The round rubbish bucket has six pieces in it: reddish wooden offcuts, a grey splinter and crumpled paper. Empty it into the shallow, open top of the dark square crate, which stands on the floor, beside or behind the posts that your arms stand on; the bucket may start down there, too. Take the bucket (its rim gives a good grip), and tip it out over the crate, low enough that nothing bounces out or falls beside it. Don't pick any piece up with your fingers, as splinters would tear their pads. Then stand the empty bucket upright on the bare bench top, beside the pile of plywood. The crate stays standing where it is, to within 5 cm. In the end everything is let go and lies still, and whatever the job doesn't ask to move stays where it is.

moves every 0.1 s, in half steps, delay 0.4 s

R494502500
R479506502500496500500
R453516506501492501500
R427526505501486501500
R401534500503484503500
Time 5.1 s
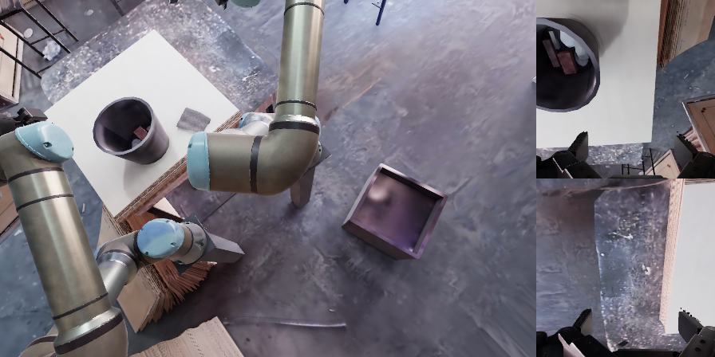C571 R459647440469588536420497439088 L325642335470587539420500440088

R378540489502480504500
R355546476503478506500
R340552456502476507500
R328556434503474508500
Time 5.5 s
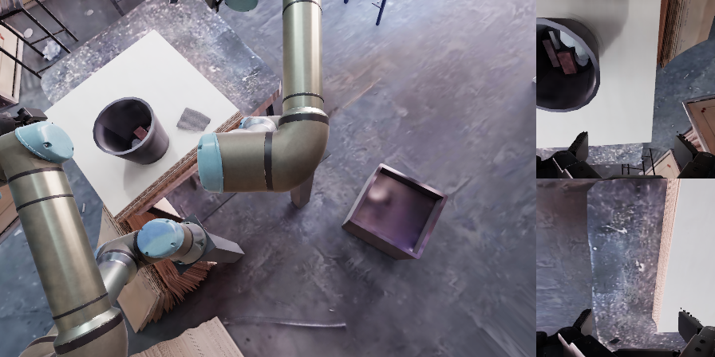C571 R448650441466587535425497434088 L325642335470587539420500440088

R326558410502474510500
R328558387500474511500
R341558369499476513500
R359556358497476511500
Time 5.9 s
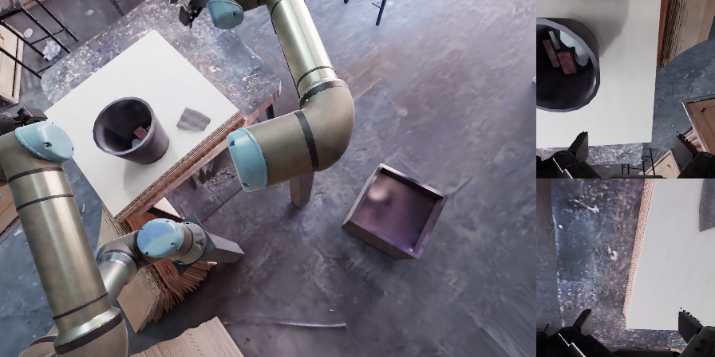C571 R420659434457585531436496424088 L325642335470587539420500440088

R378552355497478511500
R401544363497480509500
R424538376497484509500
R448528404497486506500
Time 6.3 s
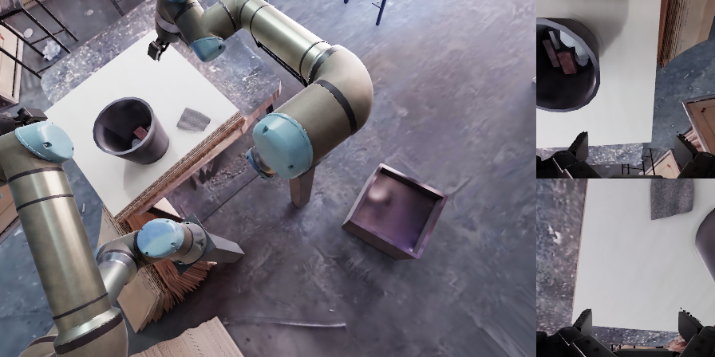C571 R394668415448582525447492415088 L325642335470587539420500440088

R470518439499492504500
R488508475
R497504492
hold
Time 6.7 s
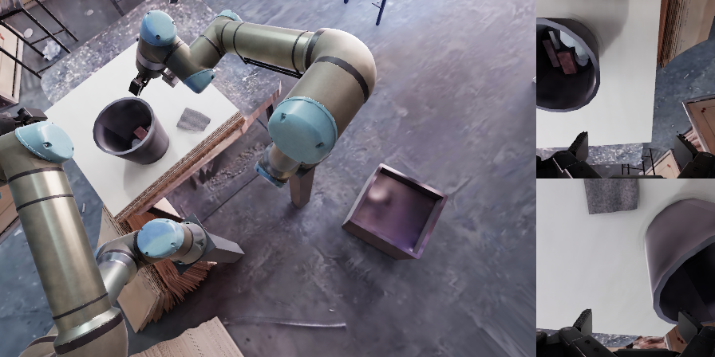C571 R375676389440578516460487409088 L325642335470587539420500440088

hold
hold
hold
R493510502499500499484
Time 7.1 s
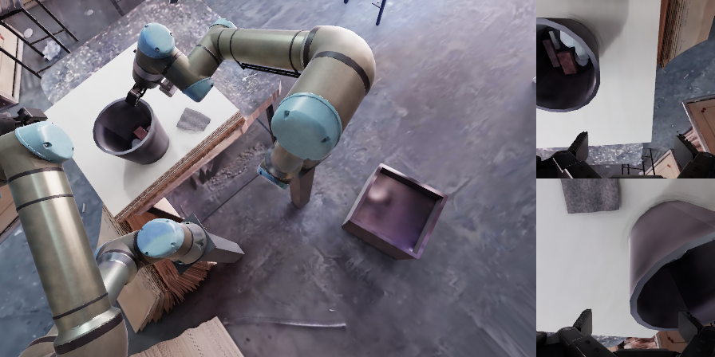C571 R374677386439578515461487409088 L325642335470587539420500440088

R487520502500502500484
R480526503500502500485
R479526502
R482524502
R483520503500500500480
R486518503500500500480
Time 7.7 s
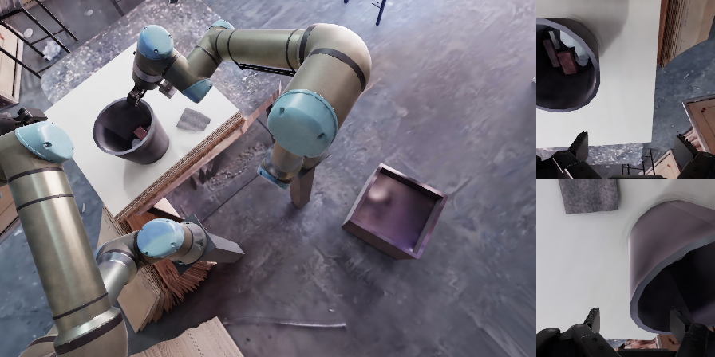C571 R372680386439578515460487409072 L325642335470587539420500440088

R486520503500500500480
R486516503500500500494
R489516503
R489514503
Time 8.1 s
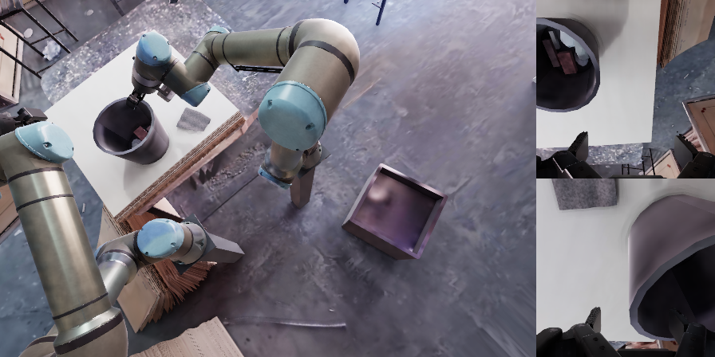C571 R369684387440578515460487409058 L325642335470587539420500440088

R489510503
R492508503
R493504502500500500478
R493504502500500500478
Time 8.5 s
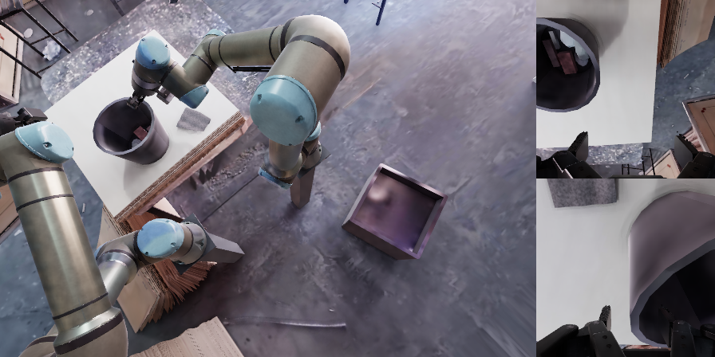C571 R367687387440578515460487409052 L325642335470587539420500440088

R492506503500500500478
R492506503500500500492
R493504502
R493504502
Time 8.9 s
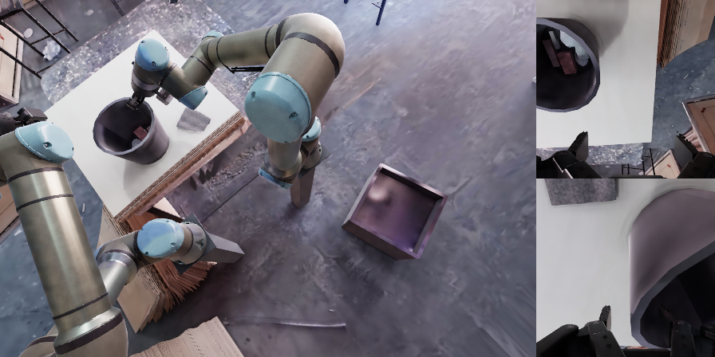C571 R366688387440578515460487409045 L325642335470587539420500440088

R494504503
R494504503
R496502502
R496502502
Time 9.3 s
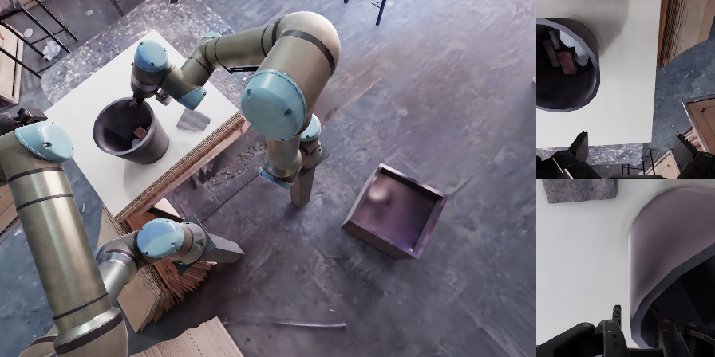C571 R365690388440579515460487409030 L325642335470587539420500440088

R496502502
R496502502
R496502502
R496502502
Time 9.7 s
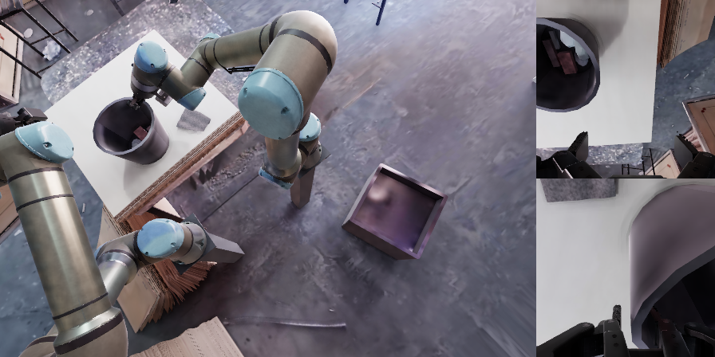C571 R364691388440579515460487409030 L325642335470587539420500440088

R494502503
R493502502
R496500502
R497498500501500501470
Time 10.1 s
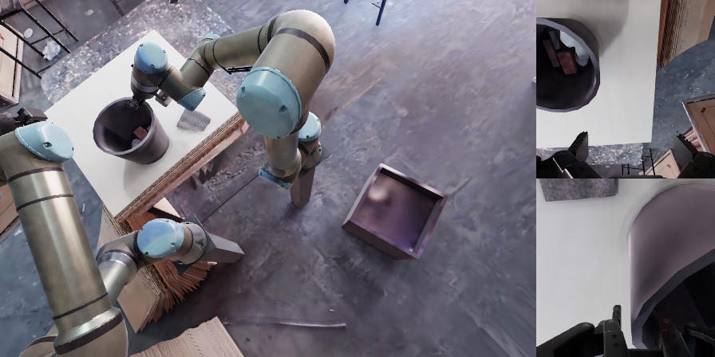C571 R363691388440579515460487409030 L325642335470587539420500440088

R500496500501500501470
R500498500500500500470
R500498500500500500485
R500498500500500500485
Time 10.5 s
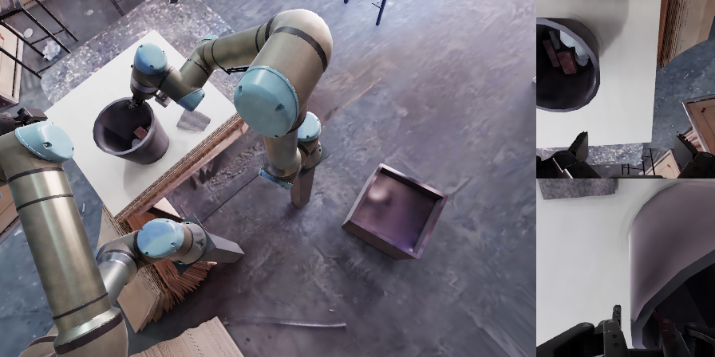C571 R363692388440579515460487409030 L325642335470587539420500440088

R500498500500500500485
hold
R499484499500502500490
R499468499
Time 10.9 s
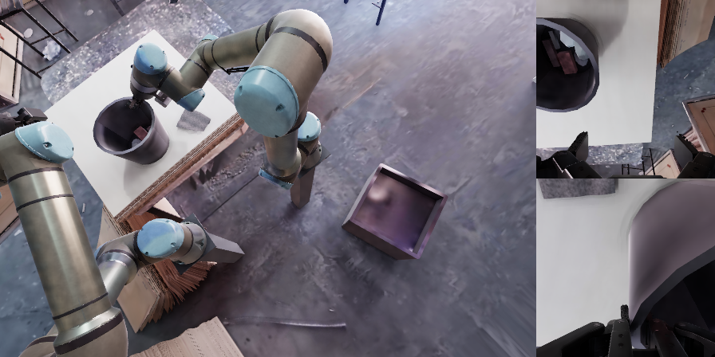C571 R363692388440578515460487409015 L325642335470587539420500440088

R498448496500504500490
R500442497501504501490
R511434503500508503490
R522432512500508503490
R545430528496512504490
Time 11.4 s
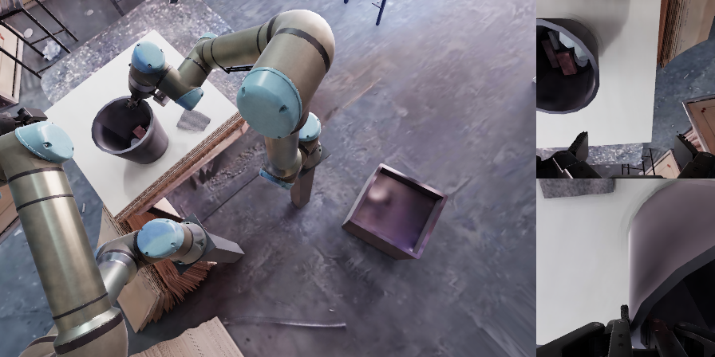C571 R363689388440579516459487410015 L325642335470587539420500440088

R559434542496512504490
R574436553493516507490
R578438557495516506490
R581436557493518507490
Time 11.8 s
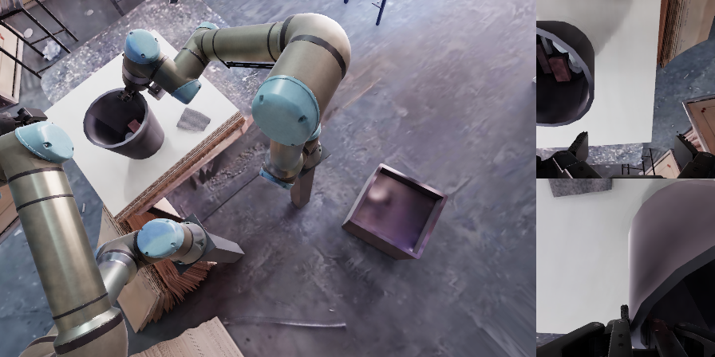C571 R365678389440578518455486412015 L325642335470587539420500440088

R581436557495516506490
R582434553496518507490
R584432551496518507490
R553452531499512507490
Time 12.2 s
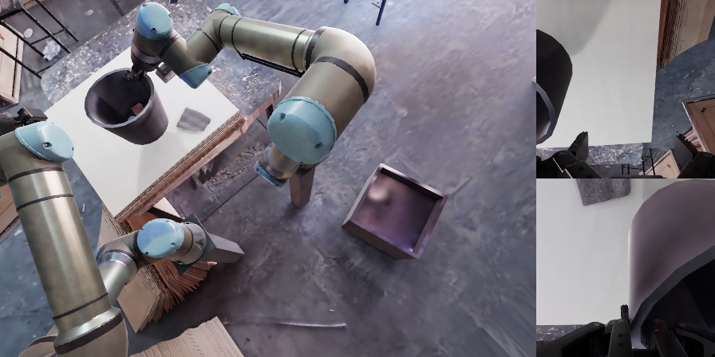C571 R380666399440577522446481418015 L325642335470587539420500440088

R523476514500506503490
hold
hold
hold
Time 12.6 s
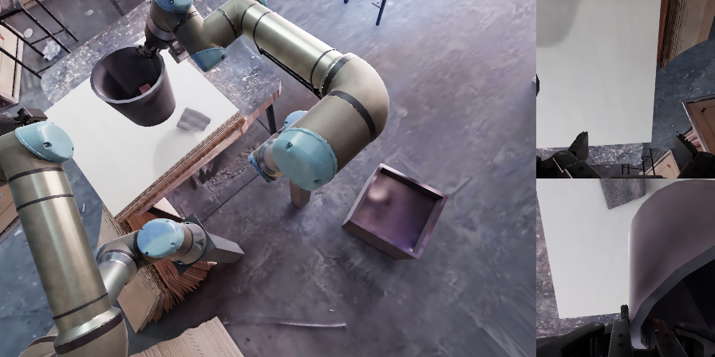C571 R394655408439575526439476425015 L325642335470587539420500440088

hold
hold
hold
hold
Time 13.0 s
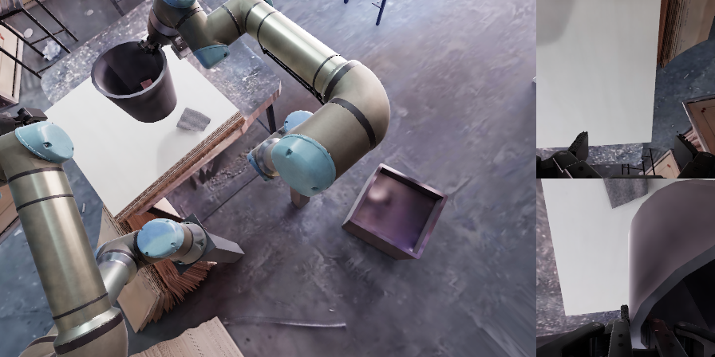C571 R394655408439575527438477425015 L325642335470587539420500440088

R507504513499504499490
R528518546496518499490
R565536594491540497490
R607558637489562495490
R652574663484578493490
R693586671481592493490
R731592666480602495490
R762594645480610495490
R676562584487572496490
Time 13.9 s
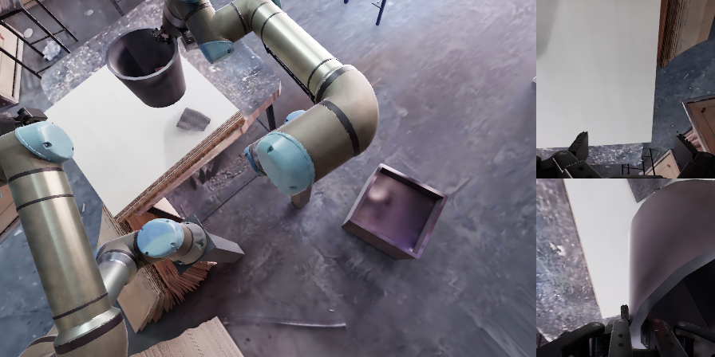C571 R407661426449578537420475445015 L325642335470587539420500440088

R687562558489574497490
R708566539490582499490
R787588534486610498490
R760576501487602499490
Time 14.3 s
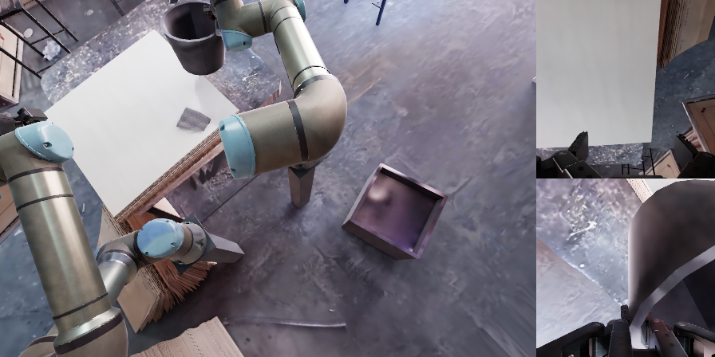C571 R453679456484585550404475512015 L325642335470587539420500440088

R727566475490590499490
R686554461493576499490
R638542459496558499490
R585526471496536499490
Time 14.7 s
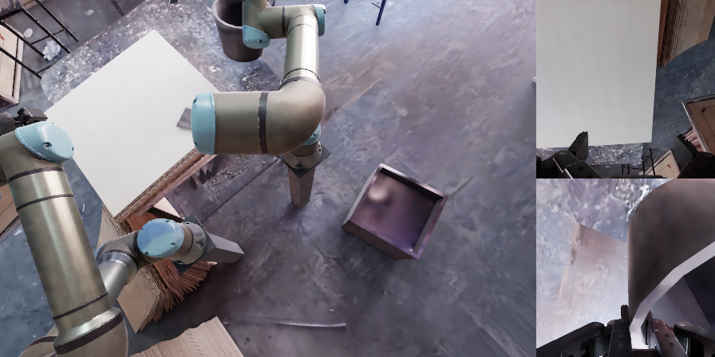C571 R493691461511589545425478562015 L325642335470587539420500440088

R536512485497516500490
R510504495
hold
hold
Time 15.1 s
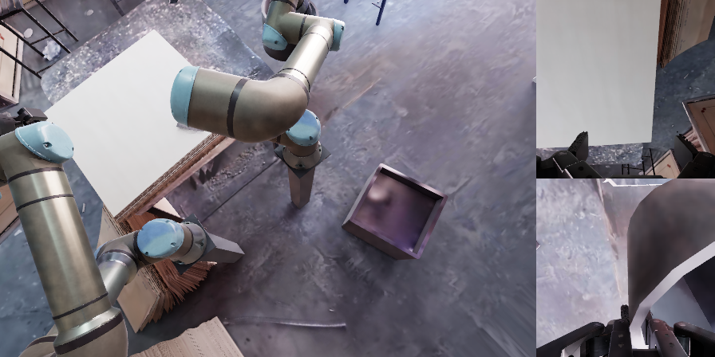C571 R519698455527590535453481586015 L325642335470587539420500440088

hold
hold
R507502501500502500490
R524512506500510503490
